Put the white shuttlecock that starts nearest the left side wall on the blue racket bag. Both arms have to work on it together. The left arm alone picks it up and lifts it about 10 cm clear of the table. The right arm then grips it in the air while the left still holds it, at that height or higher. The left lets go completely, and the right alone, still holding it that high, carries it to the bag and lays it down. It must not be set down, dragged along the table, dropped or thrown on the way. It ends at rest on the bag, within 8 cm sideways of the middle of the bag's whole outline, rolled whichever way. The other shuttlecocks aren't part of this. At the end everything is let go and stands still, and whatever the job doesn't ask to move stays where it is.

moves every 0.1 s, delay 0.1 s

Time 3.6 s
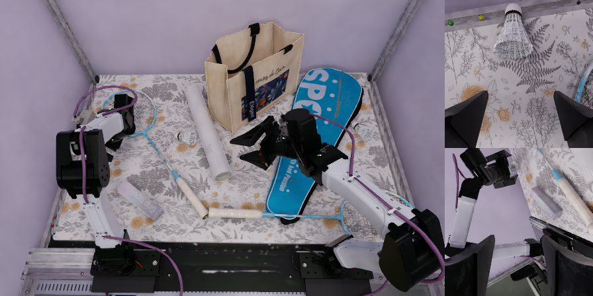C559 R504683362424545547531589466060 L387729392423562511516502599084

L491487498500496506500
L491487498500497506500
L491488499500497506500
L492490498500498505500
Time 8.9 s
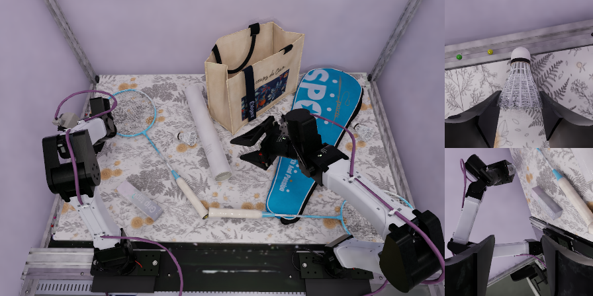C559 R504683362424545547531589466060 L373725391423563514520502598048

L541447495512513485500
L546466491509514485500
L551481487506515485500
L553489485506515485500
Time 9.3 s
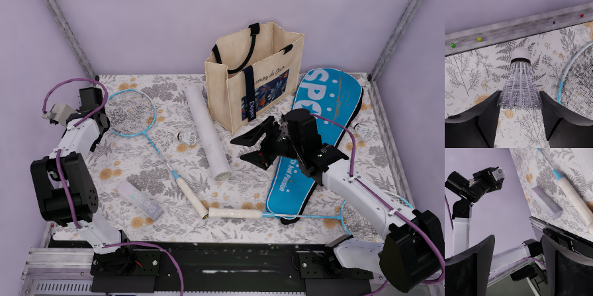C559 R504683362424545547531589466060 L384712389436570531530485594048

L553489486508514485500
L552488488510514484500
L552487489510513484500
L551487490511513484500
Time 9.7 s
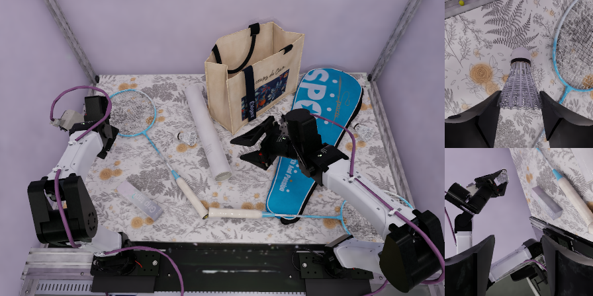C559 R504683362424545547531589466060 L400711384455577545542473587048

L552487491511512484500
L552488490512512483500
L552487492513512483500
L552486493513512483500
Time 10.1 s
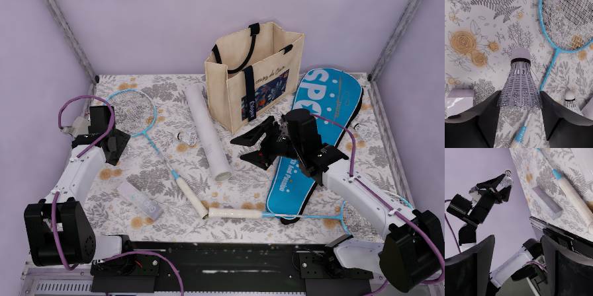C559 R504683362424545547531589466060 L412711379471579554547463580048

L552484495514512483500
L552482497514512482500
L552483497515512482500
L552482497515512482500
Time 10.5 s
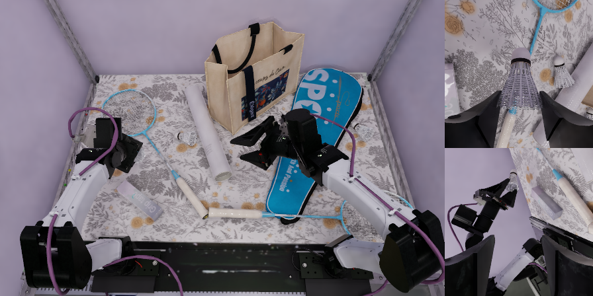C559 R504683362424545547531589466060 L426710374491578562550449570048

L553482496515512482500
L553480497515511481500
L552479497515511481500
L552477497515511481500
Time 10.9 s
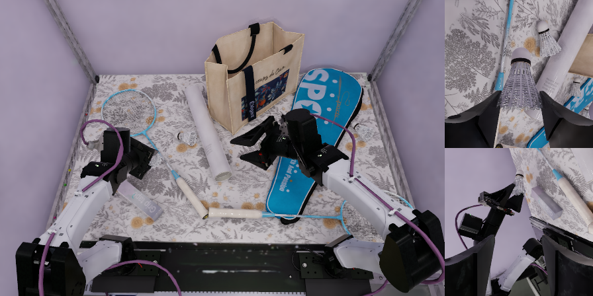C559 R504683362424545547531589466060 L440710370511572569550436559048

L552475497515511481500
L552472497515511480500
L551469497515511480500
L549467497515511480500
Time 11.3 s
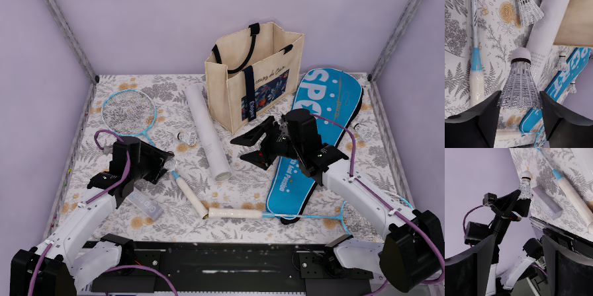C559 R504683362424545547531589466060 L454708366529563572546425547048

L549464497515511479500
L548461496515511479500
L547459496514511479500
L546456495514511479500
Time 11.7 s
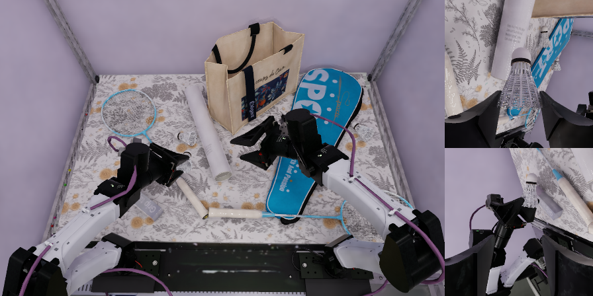C559 R504683362424545547531589466060 L468703363549550571538414535048

L542455496514511480500
L533462498512508483500
L533462497511509483500
L537460494512510482500
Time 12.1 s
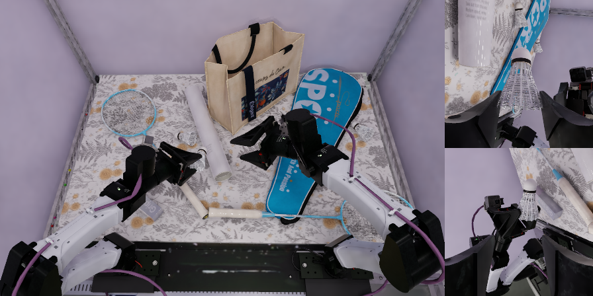C559 R504683362424545547531589466060 L476698361559540570531408526048

L536460493511510483500
L532462493510509484500
L520467497508505487500
L513472499507503490500
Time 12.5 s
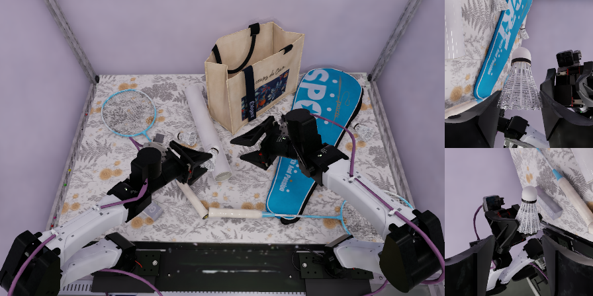C559 R504683362424545547531589466060 L484692359569529567523404518048

L508478500505501492500
L507481499504501494500
L506483499504501494500
L506484499504501495500
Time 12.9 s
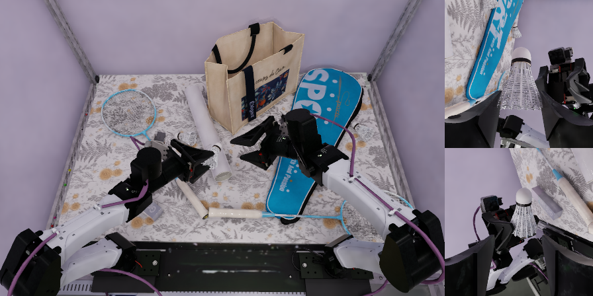C559 R504683362424545547531589466060 L485691359570526567521404516048

L505486500503501495500
L503489500502500497500
L501493501
L501496500
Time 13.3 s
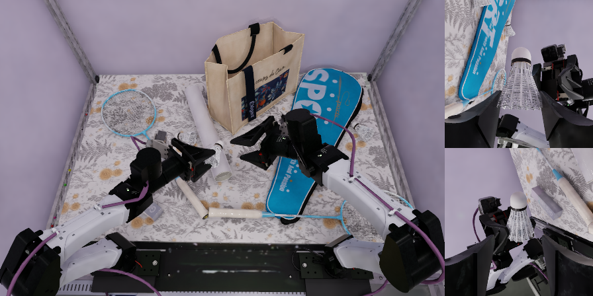C559 R504683362424545547531589466060 L486688359571522566517403514048

L500496501
L500496501
L500496502
L500496501
L500497501
L500497501
L500497501
L500497501
L500498501
hold
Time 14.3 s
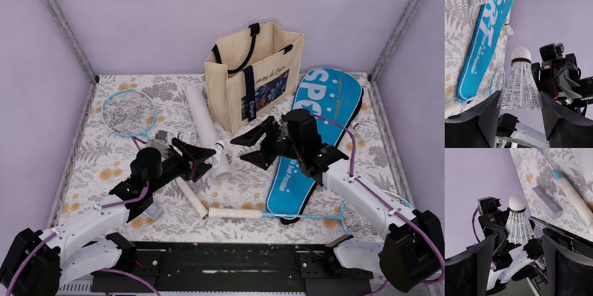C559 R504683362424545547531589466060 L486687359572522566517402514048

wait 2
R494502505
R488505509500501500500
R481509514
R476508518501502500500
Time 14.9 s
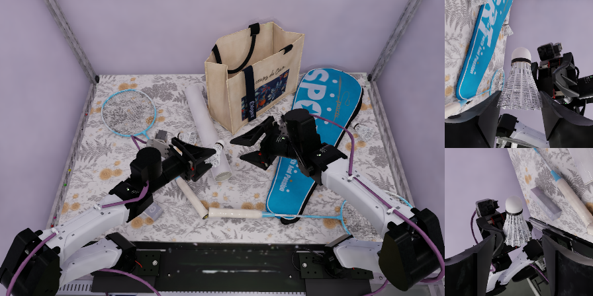C559 R503687364426548547533587462060 L486687359571522567517402514048

R474502517503502502500
R480493514505502503500
R482486515506502504500
R483484514506501504500
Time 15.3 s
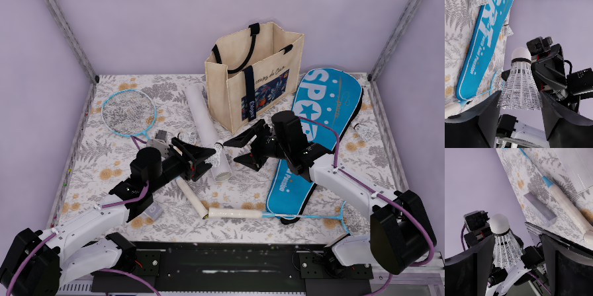C559 R499691366427550547533586460060 L486687359571522567517402514048

R482486514506500504500
R482489512505499504500
R483489510505499503500
R485487509505499504500
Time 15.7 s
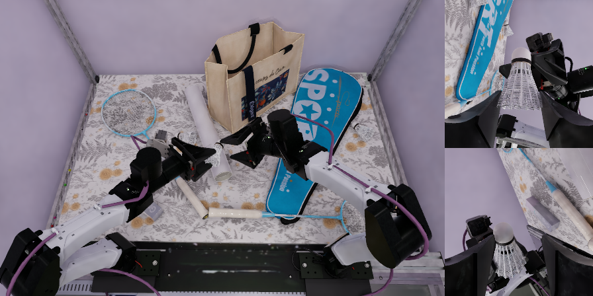C559 R496692368427550547533586461060 L486687359571522567517402514048

R485486509505499504500
R485488509505500504500
R486488508504500503500
R487486506504499503494
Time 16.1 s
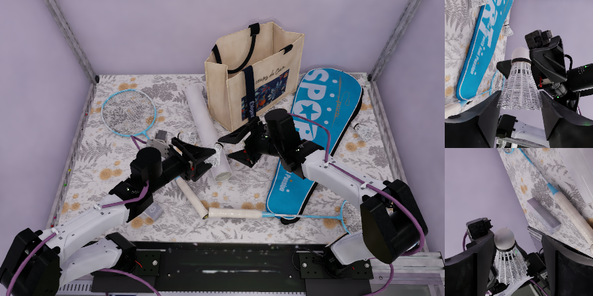C559 R495693370427549548533586461059 L486687359571522567517402514048

R489485505504499503494
R490486505504499503488
R490487504504499503488
R490487504504499503488
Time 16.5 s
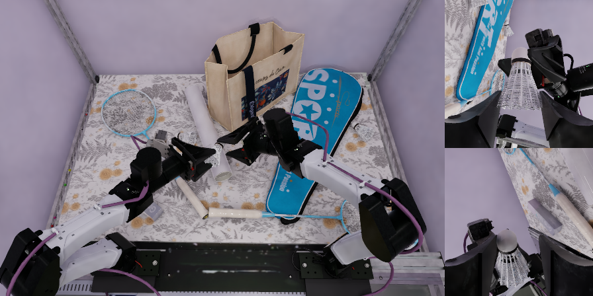C559 R494692370427548548532587462044 L486687359571522567517402514048

R492489503504499502488
R495492502503499502488
R498495502502500501488
R499498501501500501488
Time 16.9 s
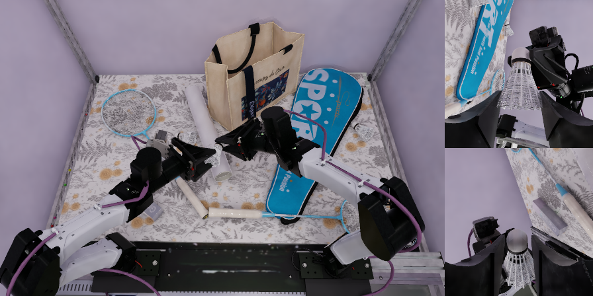C559 R492690371426546549531588464028 L486687359571522567517402514048

R500499501500500500488
R500498500500500500488
R500498501501500500488
R500498501501500500494
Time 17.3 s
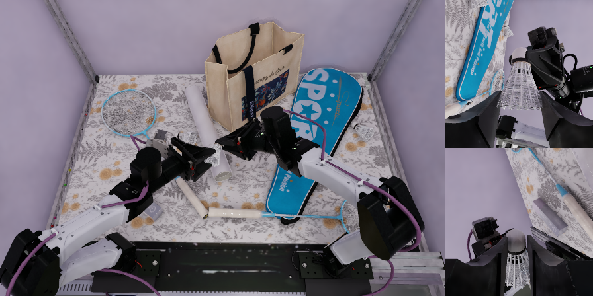C559 R492690371426546549531588464023 L486687359571521567517402514048

R500498500500500500494
R500498500500500500494
R500498500500500500504
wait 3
L500502499
L500502499
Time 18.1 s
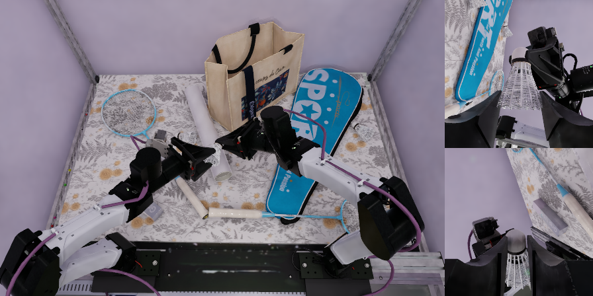C559 R492690371426546549531588464023 L486687359571521567516402513048

L500502499
L500502499
L500502500
L500502500
L500502500
L500502500
L500502500
L500502500
L500502499
L500502499
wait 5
R500500500501500501490 L500501500500500500531
L500501500500500500531
L500500500500500500526
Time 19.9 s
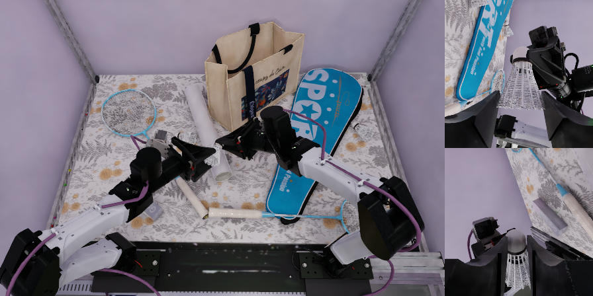C559 R492689371426546549531588465023 L486689359571524566518403515076

L499495502
R501503499 L499492503503499497500
R501503499 L499492503503499497500
R501503499 L500492502503499497500
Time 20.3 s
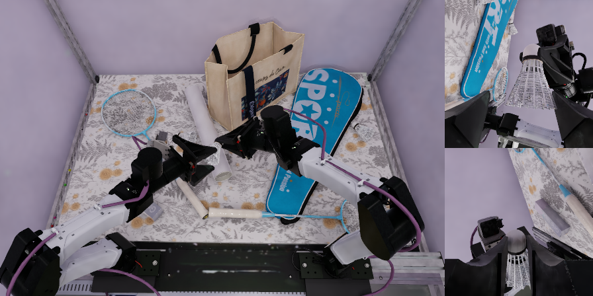C559 R492689371425544550530589466023 L486689359571524566519403515078

R501504498 L495492497503499498500
R502505498 L490492492
R508506501 L480491484
R514507504 L473495475
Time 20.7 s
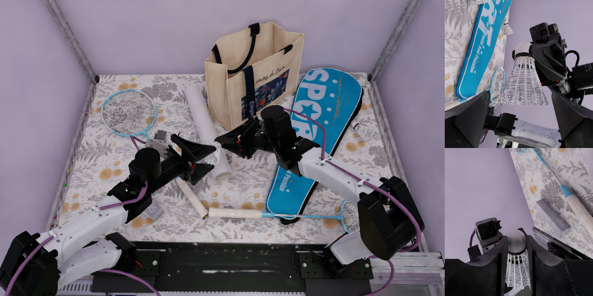C559 R492689371425544549530589465023 L484683356572518567515402510078

R525507510497499495490 L468503472497500502500
R536509516495499491490 L468507471495500503500
R541511516493496487490 L475514477493500504500
R540510514492494486490 L483522482491501506500
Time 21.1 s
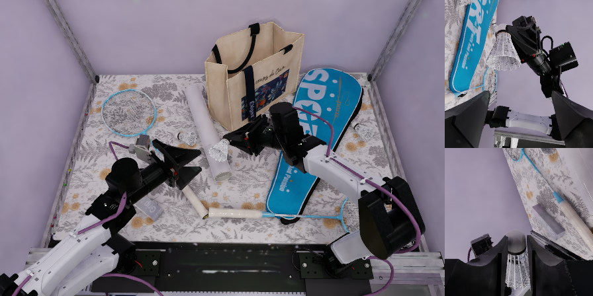C559 R501690377429548551532587463023 L475676349572511569511401505078

R538514511491492485490 L491526489491501506500
R539522508488492484490 L496528495491501506500
R540525506486492484490 L498522497493501504500
R541523506486492484490 L498517498495500503500
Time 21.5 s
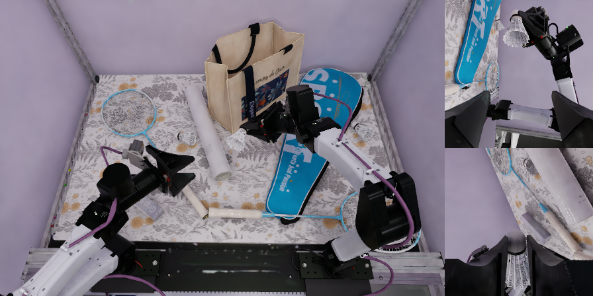C559 R515691385436560548545580459023 L474679346572516567513401509078

R541521505487492485490 L498515499496500503500
R541520504487491485490 L497514500496499503500
R541520503486491486490 L498512500496499503500
R541519503486492486490 L498508500497499502500
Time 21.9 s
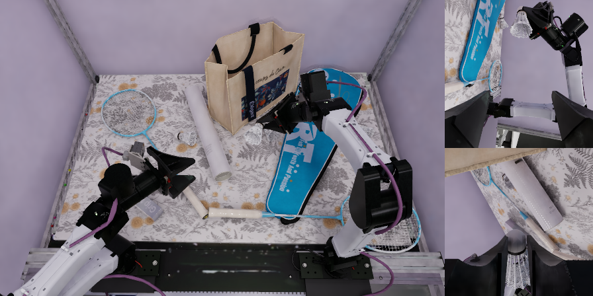C559 R526693391443570543555572456023 L473682346572519567515402511078

R541519503485492486490 L499504500
R541519501485493486490
R543519502485493486490
R545520501485494485490
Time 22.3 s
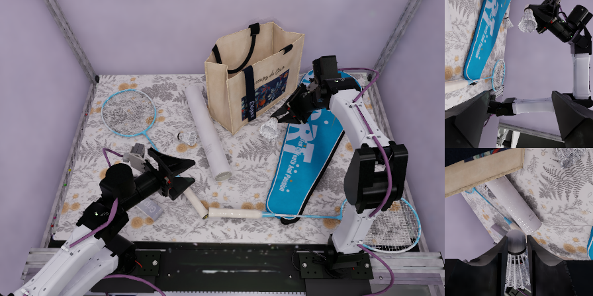C559 R539696398451580535565560454023 L473683346572521566516402513078

R546519501484494485490 L500498501
R545519501484495485490 L500498501
R545520500484495485490
R545522498483495485490
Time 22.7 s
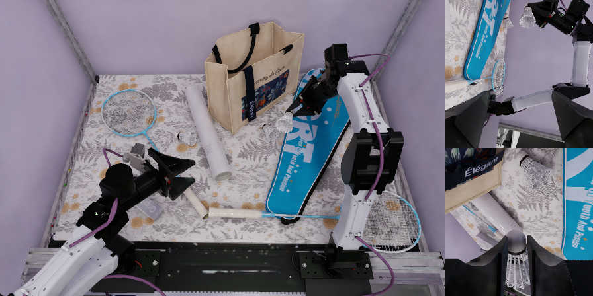C559 R551698404460587530572550452023 L473683346572521566516402513078

R544525497483495485490
R544527496483495486490
R541532493482495486490
R539535492482496486490
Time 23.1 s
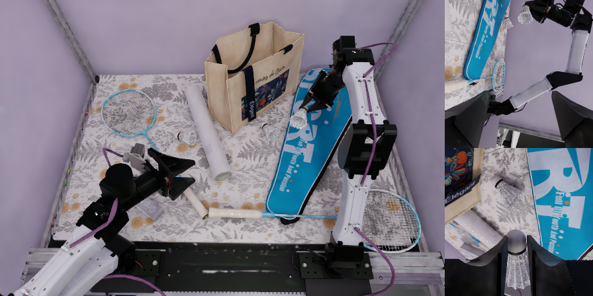C559 R564704411473593523580535451023 L473683346572521566516402513078

R535539490482496486490
R531541487482496487490
R525544485482496487490
R522545484482497487490
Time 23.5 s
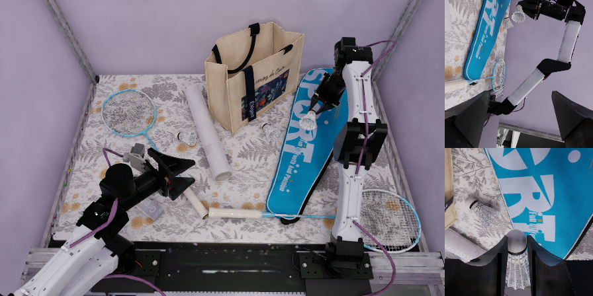C559 R572715414484598515584521451023 L473683346572521566516402513078

R517544482483497487490
R512540482485497489490
R508534482487497490490
R505524486490497493490
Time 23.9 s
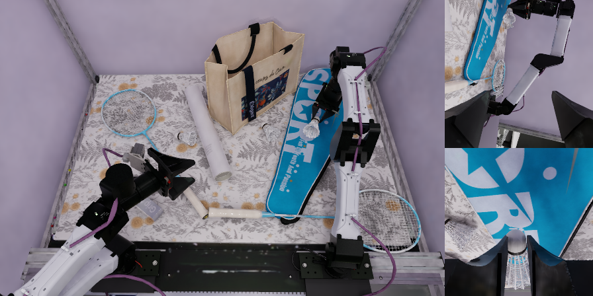C559 R576726412492600505586509449023 L473683346572521567516402513078

R502517491494497494490
R500513492495497496490
R500516490494498497490
R500513489494498497490
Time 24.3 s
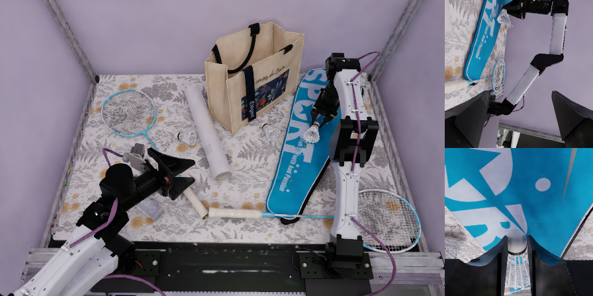C559 R577732412496600502586505450023 L473683346572521567516402513078

R500510490495498497490
R499508490495498497490
R499507490496498497490
R499504490496498498490
